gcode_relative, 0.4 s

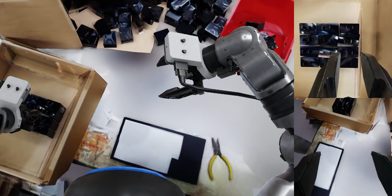R 298 -32 280, -9 75 -65, 100 8 -4, 66. L 256 286 139, 41 -11 -91, -27 -96 0, 26. Camera 91 -8 753, 33 1 -94, 4 -100 0

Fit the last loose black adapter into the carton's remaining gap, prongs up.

M2
